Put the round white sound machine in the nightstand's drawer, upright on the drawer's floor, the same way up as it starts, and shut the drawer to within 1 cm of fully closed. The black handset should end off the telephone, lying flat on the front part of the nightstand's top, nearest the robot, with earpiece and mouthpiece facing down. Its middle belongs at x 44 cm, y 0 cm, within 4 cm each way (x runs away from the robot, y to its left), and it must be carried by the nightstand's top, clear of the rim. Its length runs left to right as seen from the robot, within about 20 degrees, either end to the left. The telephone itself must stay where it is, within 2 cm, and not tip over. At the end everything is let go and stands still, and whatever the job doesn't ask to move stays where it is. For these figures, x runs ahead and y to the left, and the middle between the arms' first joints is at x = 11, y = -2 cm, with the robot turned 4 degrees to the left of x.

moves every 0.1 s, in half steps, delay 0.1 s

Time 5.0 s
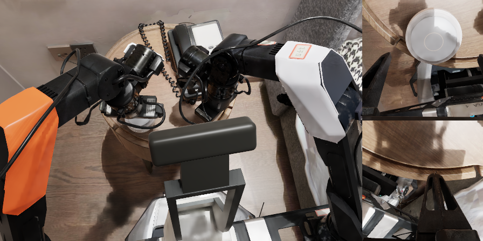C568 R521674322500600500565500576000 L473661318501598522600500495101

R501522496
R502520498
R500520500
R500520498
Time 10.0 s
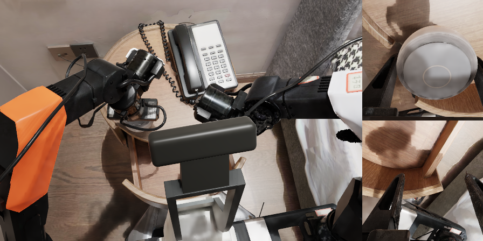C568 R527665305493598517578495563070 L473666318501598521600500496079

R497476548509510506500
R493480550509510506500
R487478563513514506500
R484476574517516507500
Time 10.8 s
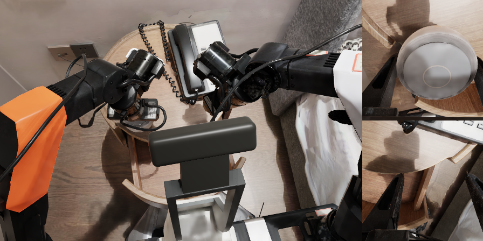C568 R522657327489593535587492548071 L473666318501598521600500496079

R477494549511514506500
R472498544511512506500
R464498554513514506500
R456498561515516509500
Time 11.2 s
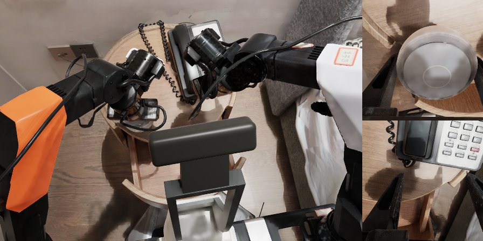C568 R517656338489589544592492539071 L473666318501598521600500496079

R468502543511512506500
R473500536509510506500
R475498534509510506500
R478496533509508506500
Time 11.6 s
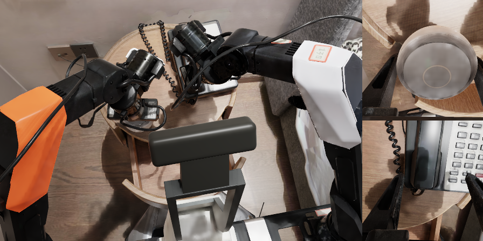C568 R511656346489585551595493531071 L473666318501598521600500496079

R481500525506506503500
R486500522506506503500
R489498518504506503500
R491498515504506503500
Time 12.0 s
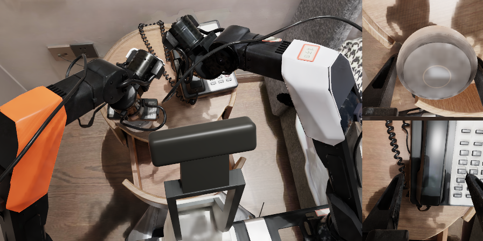C568 R507656351489583555596494527071 L473666318501598521600500496079

R491498515504506503500
R492500513504504503500
R492500513504504503500
R494498509
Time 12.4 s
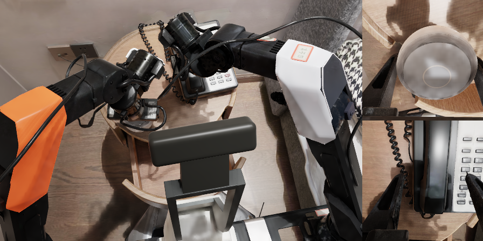C568 R505656354490581557597495524071 L473666318501598521600500496079

R497496506
hold
hold
hold
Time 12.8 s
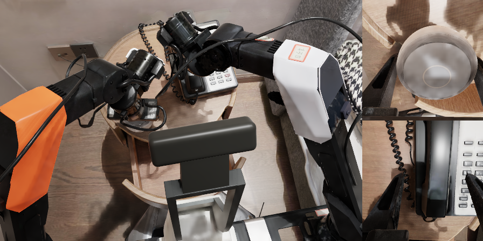C568 R505656355489581558597496524071 L473666318501598521600500496079

R505498507499502504500 L520500477
R508498512499504506500 L540500457500498500490
R511498516499504506500 L553500443
R503514519 L555500443500500500490
R498530524 L553500445
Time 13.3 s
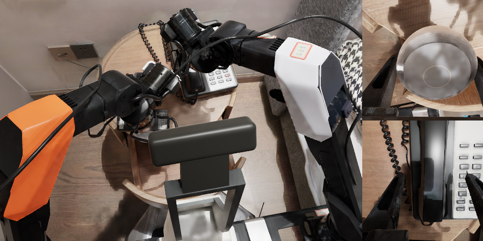C568 R506657357489581558598498521071 L480666310500598520600500498079

R495538528 L553500443500500500490
R496542522 L551504442
R495534517 L553510443500500502490
R495524515 L551512442
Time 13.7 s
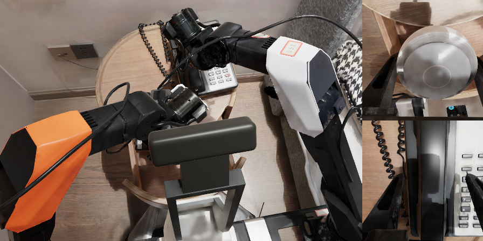C568 R506663362489581558598498521071 L491666299501598522600499501079

R494514511 L539536454
R497508508 L528560467
R495504503 L516558481
R498502502500498500460 L504562491
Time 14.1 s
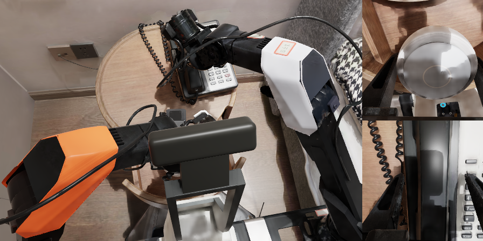C568 R505665364489581558598498521071 L498672291500598521600500500079

R498502500500498500460 L501572496
R498500500500498502460 L498562500
R498500500500500500462 L496566501
R500500500500500500465 L498574502
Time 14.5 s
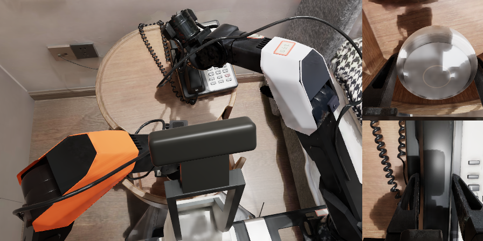C568 R505665364488581558598499521037 L499684290500598521600500500079

R500500502500500500465 L498564502
R500500500500500500465 L494554499
L498548500
R500490500 L500536500
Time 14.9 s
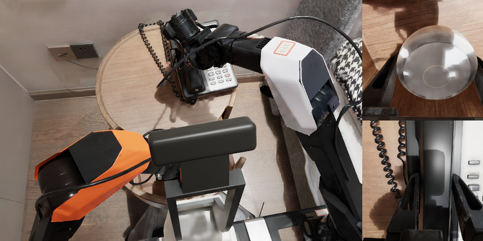C568 R505665364488581558598499521037 L498696290499598521600501500079

R500480500 L498528500
R498464498 L498518500
R499456494 L498512502
R499442486 L500506502498498498522
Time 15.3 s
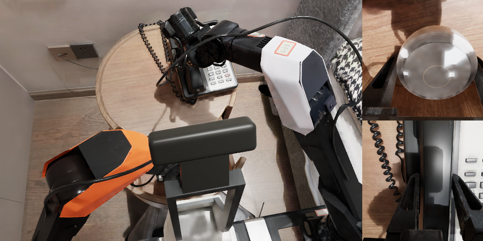C568 R506664363490582556598497522037 L498700290499598522600501500079

R498436477 L500504502498498498522
R493452480 L498502502500498500517
R493470493503500505490 L498498500
R496488499 L496468499
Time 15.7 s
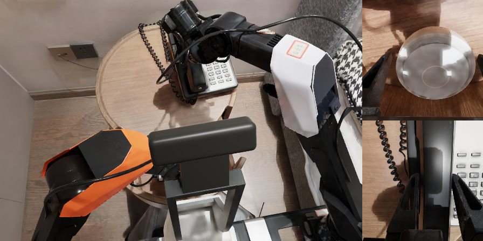C568 R506656360490582556598498522037 L499700291500598521600500500099

R496492499 L496440499
R496492499 L500426502
R496490499 L502448502
R496490499 L494462499
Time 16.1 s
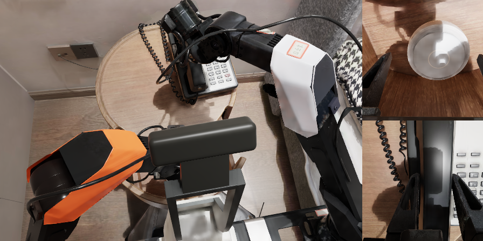C568 R506656360490582556598497521037 L497690290500598521600500501100

R498492500 L488466498
R500494500 L489468496
L492470499
L494476499
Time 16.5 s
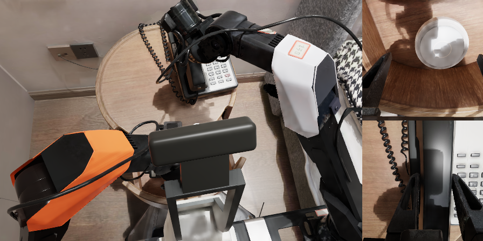C568 R506655360489582557598498521037 L495684290499598521600500501100

L494482499
L496484499
L494484497
L496484497
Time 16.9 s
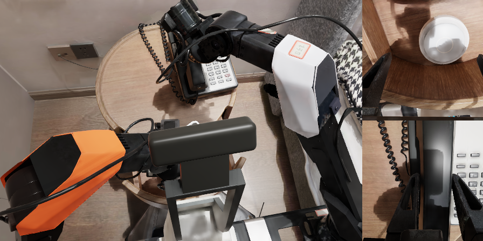C568 R506655360489582557598498521037 L494681290500598521600500501100

L496484499
L498490500
L500496500
hold
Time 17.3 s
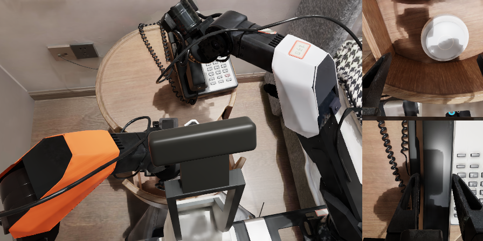C568 R506655360489582557598498521037 L493678290500598521600500501100

hold
R499500496500490500490 L472494489502512498460
R496500491500482500490 L445490480507524497460
R500500490498484500490 L443488479507520497460
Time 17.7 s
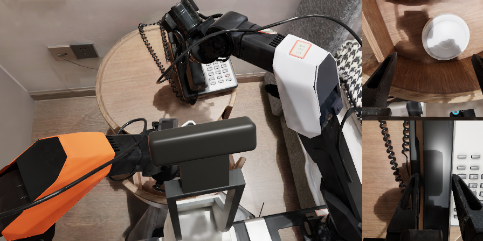C568 R505655360487581557597498525037 L491678288502597523600499494077

R501502492498484498490 L442490481507518497460
R499504492498480498490 L437492478509524497460
R499502492498486500490 L443494479507518497460
R501502492498484500490 L454492471507520495475
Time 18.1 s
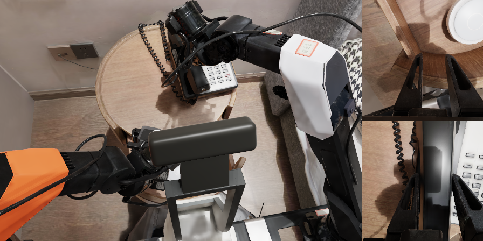C568 R504655357481582554593497537037 L479675284507596527597499477016

R499502492498478498490 L459496458509528496493
R502502490498476498490 L471504438509532496500
R502502490498476498490 L491504427511534494500
R502502490498476498490 L507514426511536496500
